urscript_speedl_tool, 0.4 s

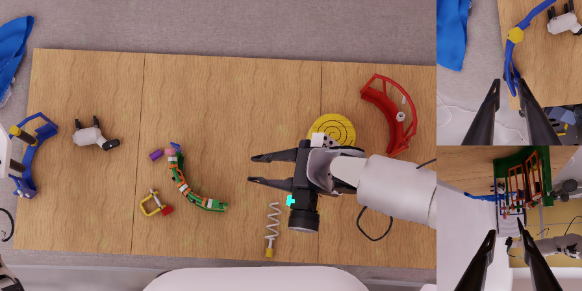R 58 895 122, -81 58 11, -19 -6 -98, 27. L -327 905 149, 5 97 25, 99 -1 -14, 20. Camera 1058, 0 98 18, 100 0 0

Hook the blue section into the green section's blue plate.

speedl(in_tool([0.000, 0.000, 0.000, 0.00, 0.00, 0.00]), a=5) # right
rq_move(88) # right
speedl(in_tool([0.009, 0.000, -0.003, 0.00, 0.03, 0.03]), a=5) # left
rq_move(137) # left
